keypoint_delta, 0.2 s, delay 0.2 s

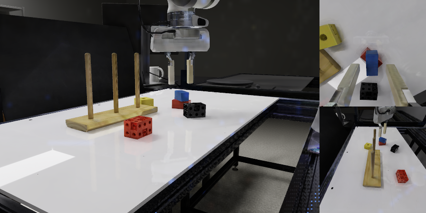R 72 95 932, 2 100 1, 95 -2 32, 51. Camera 190, 0 20 98, 100 0 0

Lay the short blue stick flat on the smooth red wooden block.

R505477490494498497502500500
